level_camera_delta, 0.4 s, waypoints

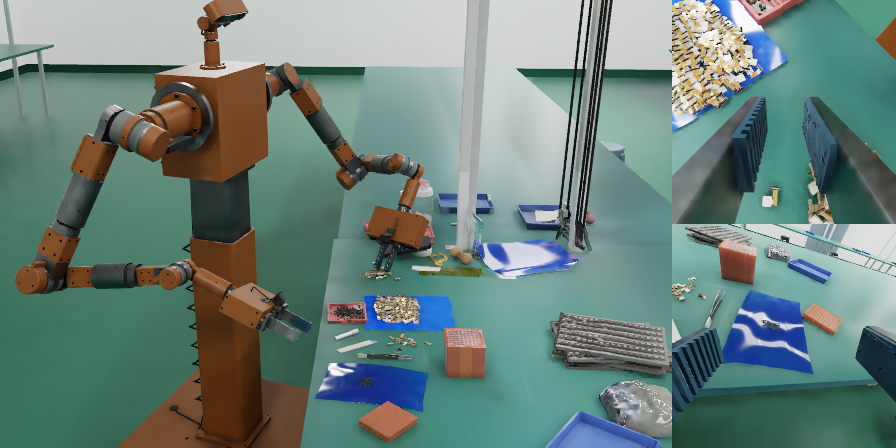R -80 759 1413, 88 36 -30, -21 -28 -94, 88. L 131 812 1887, -35 80 -49, -80 1 60, 23. Camera 875, 0 34 94, 100 0 0

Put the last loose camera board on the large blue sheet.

L506508611503529498500
